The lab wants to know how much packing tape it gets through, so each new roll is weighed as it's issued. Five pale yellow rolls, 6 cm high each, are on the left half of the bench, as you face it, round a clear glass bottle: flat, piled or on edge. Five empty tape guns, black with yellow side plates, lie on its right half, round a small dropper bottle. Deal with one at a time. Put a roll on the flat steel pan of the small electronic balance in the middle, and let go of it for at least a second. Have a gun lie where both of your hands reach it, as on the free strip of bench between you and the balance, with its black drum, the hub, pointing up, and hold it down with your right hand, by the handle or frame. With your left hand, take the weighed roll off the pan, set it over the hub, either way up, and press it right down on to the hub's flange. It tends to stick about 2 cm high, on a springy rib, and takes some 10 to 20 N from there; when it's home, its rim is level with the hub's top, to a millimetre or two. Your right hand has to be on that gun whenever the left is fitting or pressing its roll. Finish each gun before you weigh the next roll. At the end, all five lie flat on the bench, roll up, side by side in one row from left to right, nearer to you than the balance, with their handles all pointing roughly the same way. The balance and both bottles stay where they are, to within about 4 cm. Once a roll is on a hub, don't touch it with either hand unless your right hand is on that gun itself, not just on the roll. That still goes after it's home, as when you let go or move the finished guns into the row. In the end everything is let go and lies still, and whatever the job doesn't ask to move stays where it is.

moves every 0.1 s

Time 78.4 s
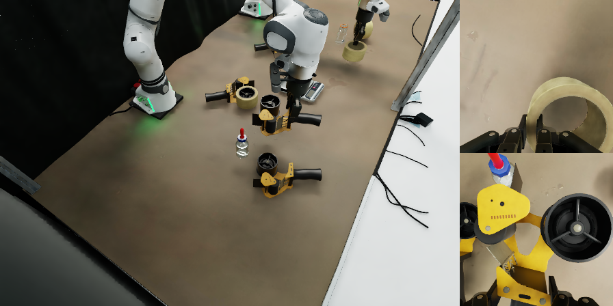C553 R547676422493600500504500600059e459568488 L653692561499600500478500402015e591588657

R479484550500466500490 L439498472
R481497549500464500490 L441498472
R482505548500464499490 L443498472
R482502550499464499490 L442497472
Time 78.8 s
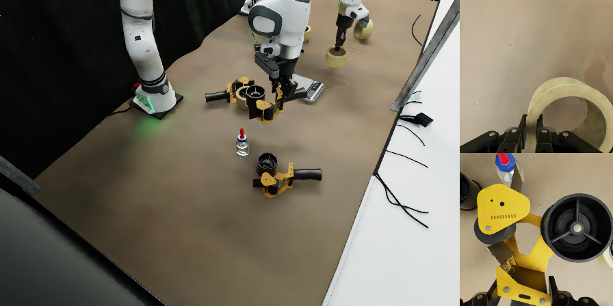C553 R539672446493600497447499585059e441557491 L623691547499600500478500402015e580585652

R482498551499463499490 L441497472
R482498551500464499490 L441497472
R483500549500464499490 L442498471
R483500550500463499490 L442499470
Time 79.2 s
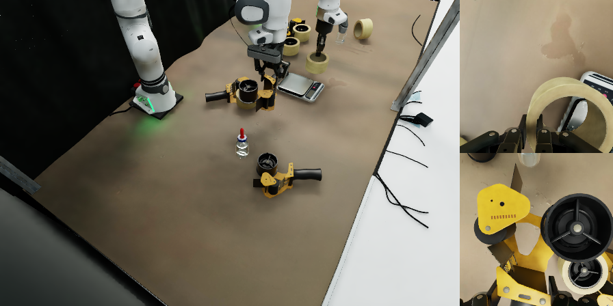C553 R532672465496600494413499550059e429552490 L600689537499600500478500402015e572586648

R482500551500463499490 L448501473
R483500551500464499490 L455503476
R485501550500464499490 L469512483
R488502551500464499490 L477520486
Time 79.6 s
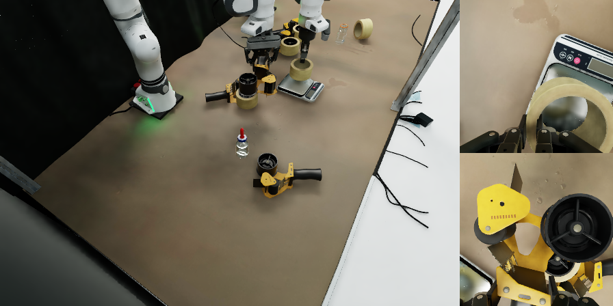C553 R525672490500600493401499490059e419549488 L578692527499600501478500402015e564593642

R491506551500464499490 L486523491
R494508551500463499490 L491520492
R498511551500463499490 L497513496
R501513552500464499490 L501509498
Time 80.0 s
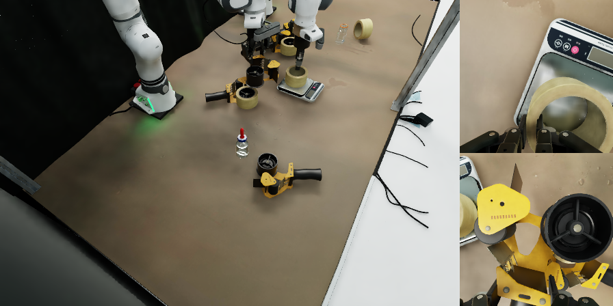C553 R522676511504600494421500438059e419549491 L574699525499600501478501402015e563598639

R506517553501464500490 L502504498500499499525
R509519554501463500490 L502502498500499499525
R512520553501464500490 L501501498500500499525
R512521554500464499490 L501502500500500499517
